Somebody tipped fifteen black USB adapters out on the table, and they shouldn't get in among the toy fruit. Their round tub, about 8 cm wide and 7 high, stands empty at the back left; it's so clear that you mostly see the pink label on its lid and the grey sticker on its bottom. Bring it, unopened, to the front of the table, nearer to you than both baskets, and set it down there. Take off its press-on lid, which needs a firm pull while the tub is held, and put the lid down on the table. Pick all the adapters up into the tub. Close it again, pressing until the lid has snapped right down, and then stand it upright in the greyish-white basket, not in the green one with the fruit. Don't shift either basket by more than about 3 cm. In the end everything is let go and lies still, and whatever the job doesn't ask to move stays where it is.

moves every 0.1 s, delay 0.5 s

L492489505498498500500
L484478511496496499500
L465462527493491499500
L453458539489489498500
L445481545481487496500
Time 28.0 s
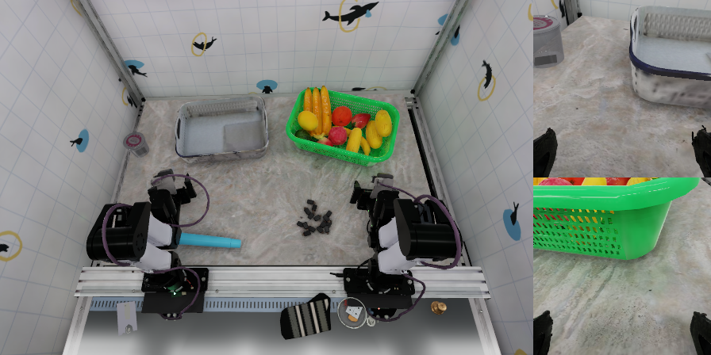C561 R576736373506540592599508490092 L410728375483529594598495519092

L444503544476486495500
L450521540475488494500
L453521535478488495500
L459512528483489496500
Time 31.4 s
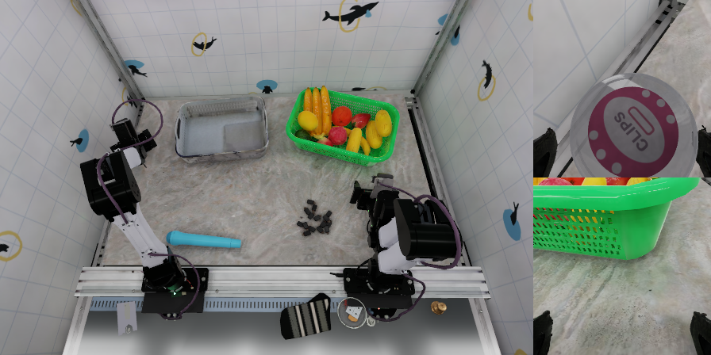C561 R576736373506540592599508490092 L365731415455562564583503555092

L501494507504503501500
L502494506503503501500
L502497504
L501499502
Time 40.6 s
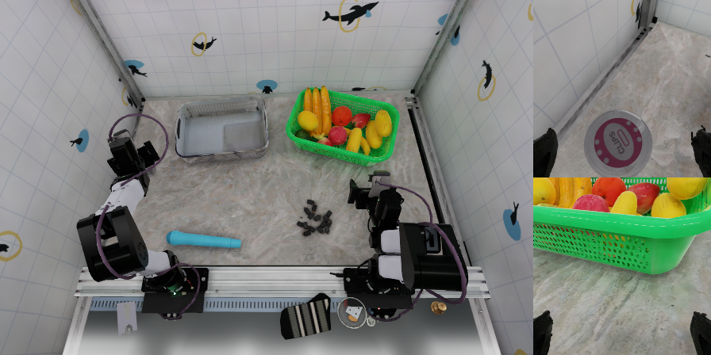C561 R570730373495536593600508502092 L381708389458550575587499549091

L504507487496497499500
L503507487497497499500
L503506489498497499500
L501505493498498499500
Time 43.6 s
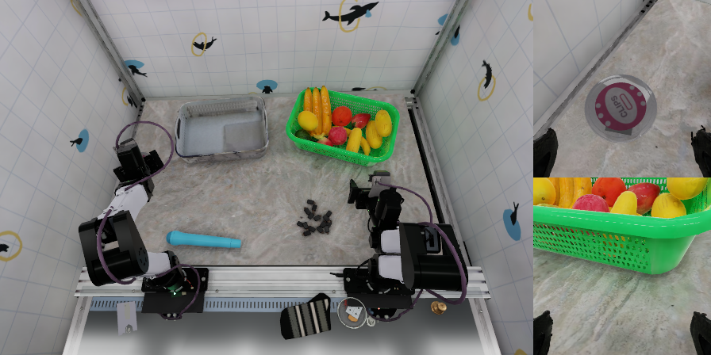C561 R570730373495536593600508502092 L383718385458559569586502551091

L487500518504500501500
L490498514504501501500
L492497511504501501500
L493498508503501501500
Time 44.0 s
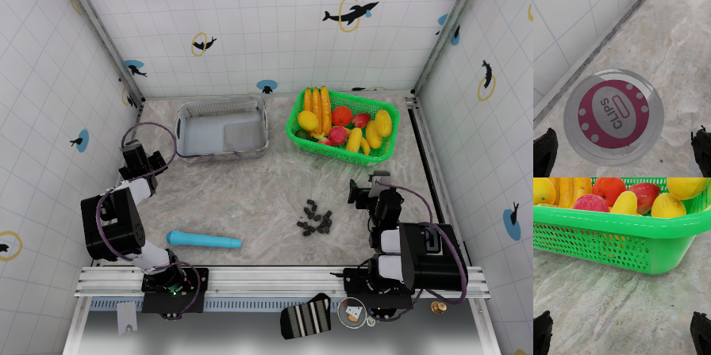C561 R570730373495536593600508502092 L381727391458560568586502551091

L494499507
L494500506
L494501506
L495500505
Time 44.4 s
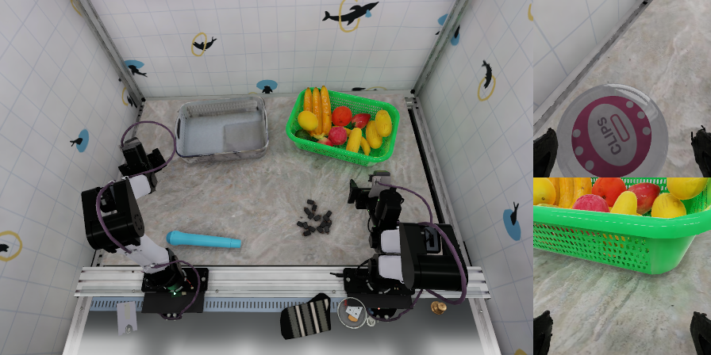C561 R570730373495536593600508502092 L379727394457558569586502552091

L497498505
L499497503
hold
hold
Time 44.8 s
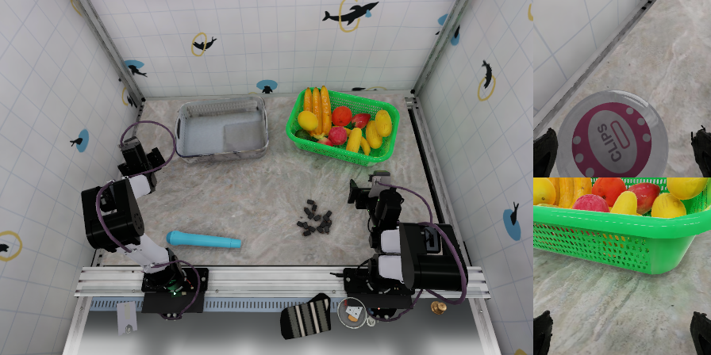C561 R570730373495536593600508502092 L378727395457557570586502552091

hold
hold
L502488496
L504476493
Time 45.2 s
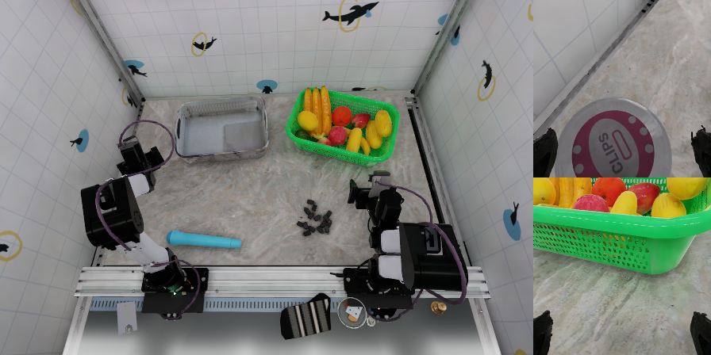C561 R570730373495536593600508502092 L377727396457556571586501551091

L509463483
L513454474
L517464468
L518482465496499498500
L517503467493499497500
L516516469492499497500
L511521474492498497500
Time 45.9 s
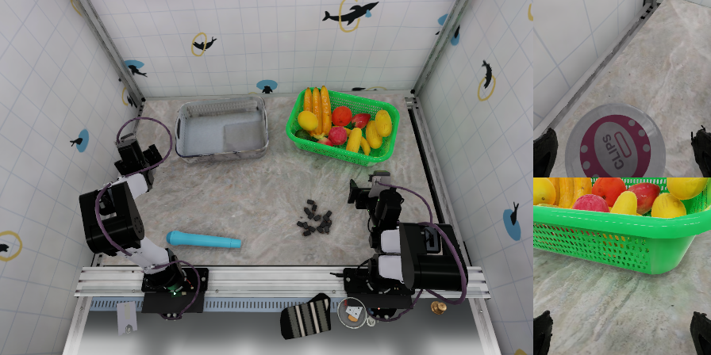C561 R570730373495536593600508502092 L378720394457555572586501551091

L509518480493498498500
L506513486495498498500
L506510487496498499500
L505510487496498499500
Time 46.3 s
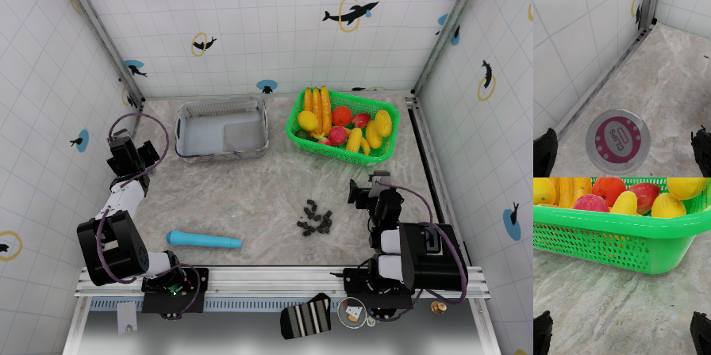C561 R570730373495536593600508502092 L381708389457551575587500550091

L505510487496498499500
L504508489497498499500
L502505493
L501503496
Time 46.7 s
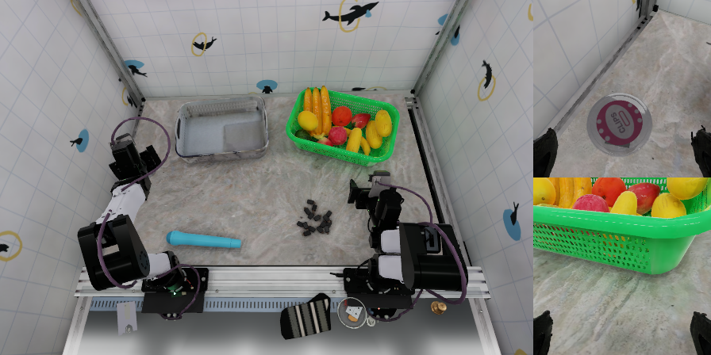C561 R570730373495536593600508502092 L382710386458554573587501550091

L500501498
hold
hold
hold
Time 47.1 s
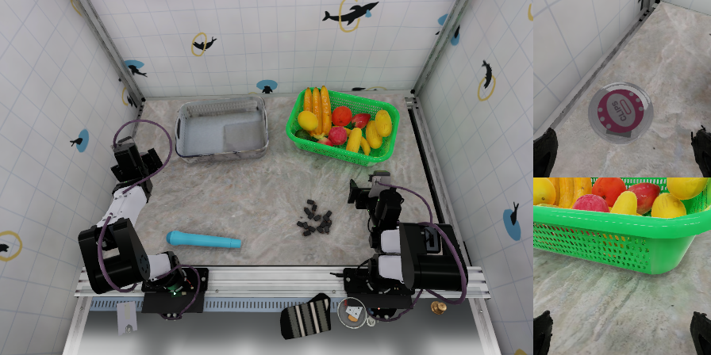C561 R570730373495536593600508502092 L383712383457556571586501551091

L497507507
L495513513
L490522521
L487528527
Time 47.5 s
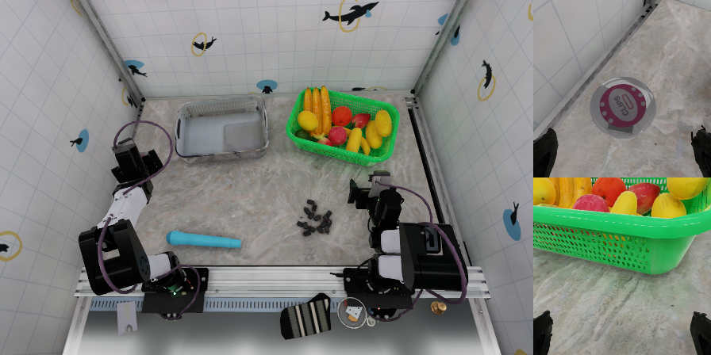C561 R570730373495536593600508502092 L383713383457557570586501551091

L486523528
L486513528505501501500
L485504528507501502500
L485501528507501502500
L487498527507502502500
L488495525507502502500
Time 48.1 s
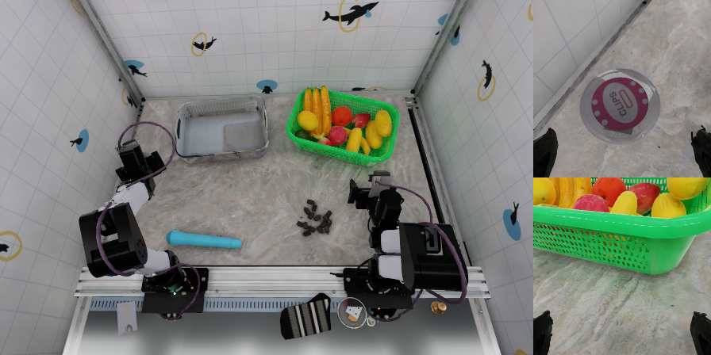C561 R570730373495536593600508502092 L382722386458561567586503551091

L490492521506502502500
L492491518506502502500
L493490516505502501500
L493491514504502501500
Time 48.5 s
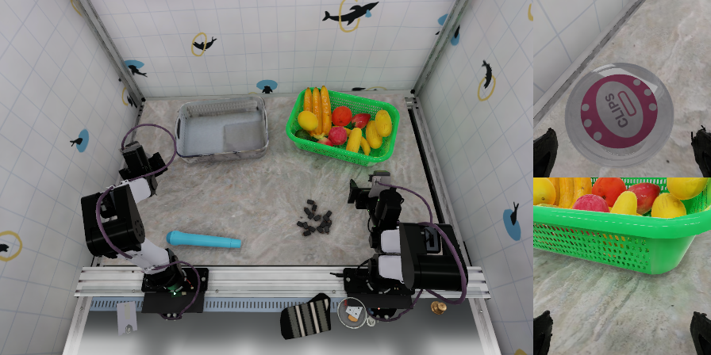C561 R570730373495536593600508502092 L380729390457561566585503552091

L494493514504502501500
L494494513504502501500
L495495510503502501500
L498496507
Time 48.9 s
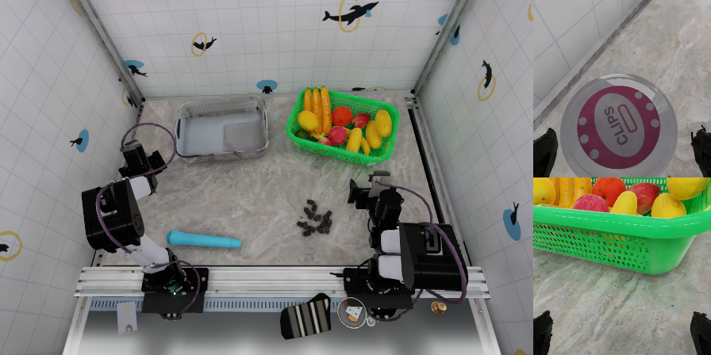C561 R570730373495536593600508502092 L379729392456560567585502553091

L499497505
L500499503
hold
hold
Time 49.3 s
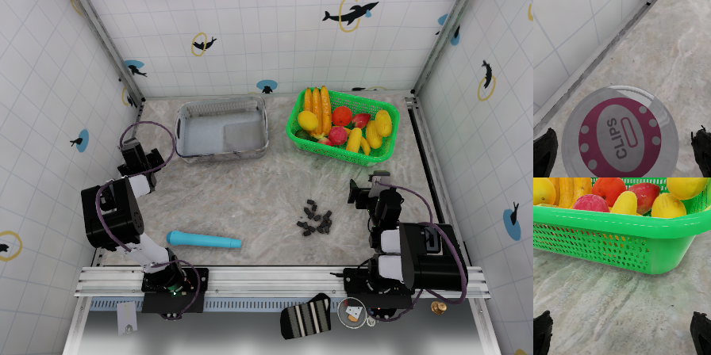C561 R570730373495536593600508502092 L378728394456558569585502553091

hold
hold
L502488496
L504475493
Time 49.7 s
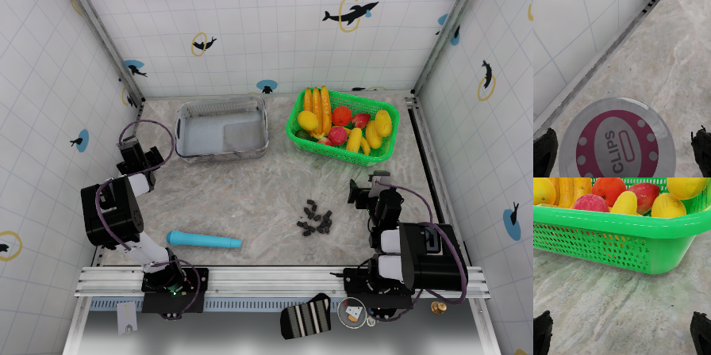C561 R570730373495536593600508502092 L377727396457556571586501551091

L509463484
L513453476
L517463469
L519481466497500499500
L518500469494500498500
L516515470492499497500
L511520475492498497500
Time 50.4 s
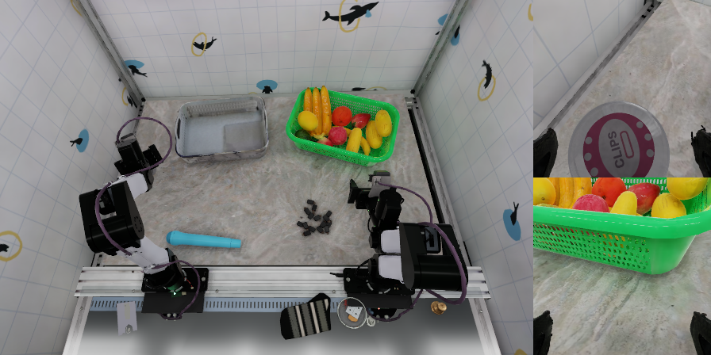C561 R570730373495536593600508502092 L378720394457555571586501551091

L508517480493498498500
L505512485495498498500
L504509487496498499500
L505508487497498499500
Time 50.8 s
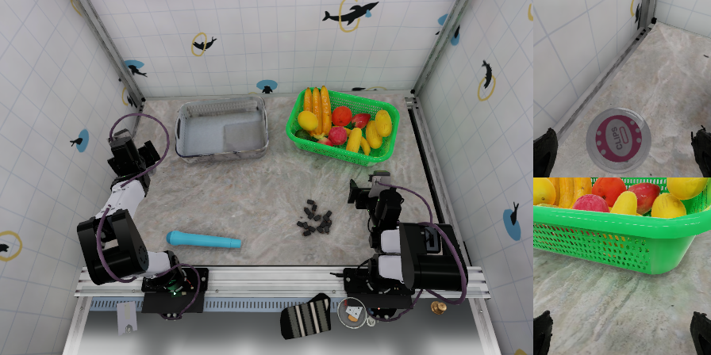C561 R570730373495536593600508502092 L381709388457552574587500550091

L505508487497498499500
L504507489497498499500
L502505493498498499500
L500503496
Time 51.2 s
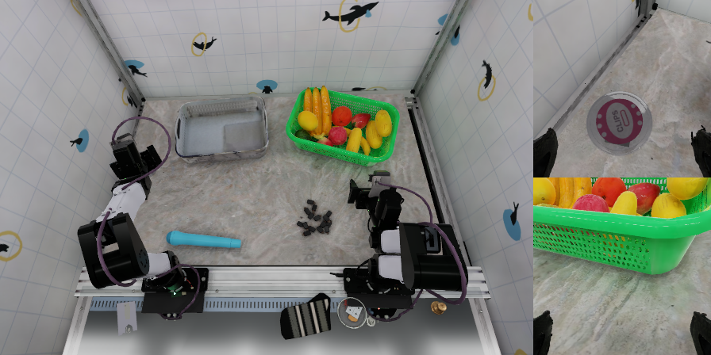C561 R570730373495536593600508502092 L382711387458554573587501549091

L500502498
hold
hold
hold
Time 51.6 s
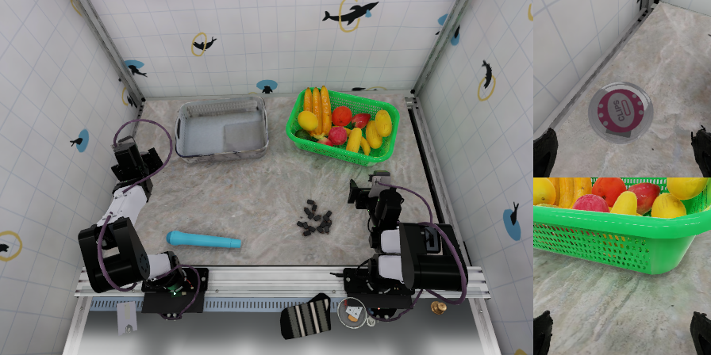C561 R570730373495536593600508502092 L383712384458556571586501550091

L497506507
L495513512
L490522521
L487528527
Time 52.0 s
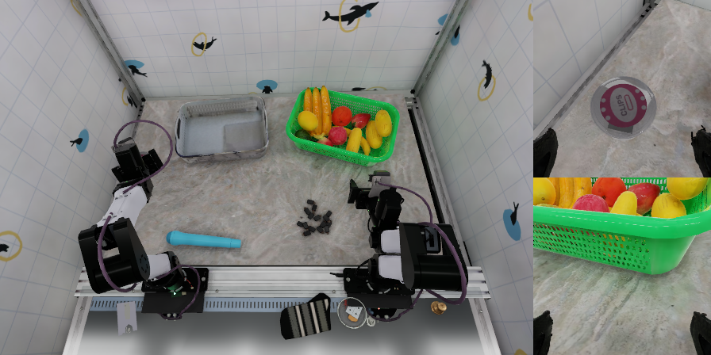C561 R570730373495536593600508502092 L383713383457557570586501551091

L486524528
L486514528504501501500
L485505528506501502500
L484501529507501502500
L486497527507502502500
L488495525507502502500
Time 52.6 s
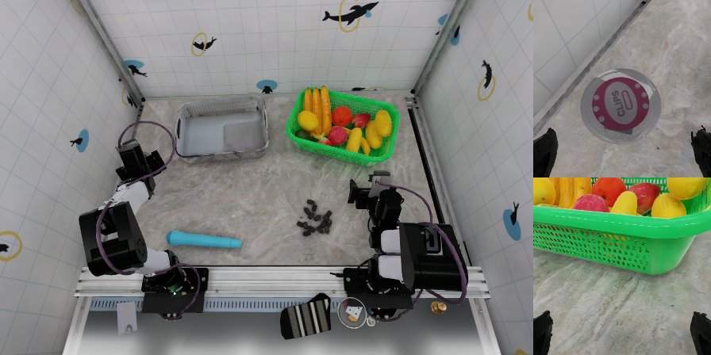C561 R570730373495536593600508502092 L382724387458561567586503551091

L490492520507502502500
L492491518506502502500
L493491516505502502500
L493493514504502502500
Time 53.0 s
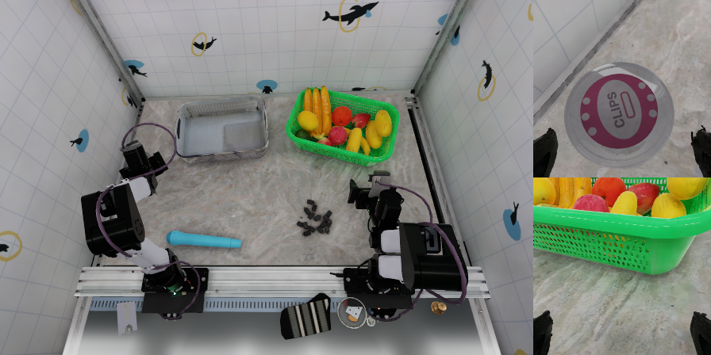C561 R570730373495536593600508502092 L380729391457562566585503552091

L493493514504503501500
L494494514504503501500
L495494511503502501500
L498496507502502501500
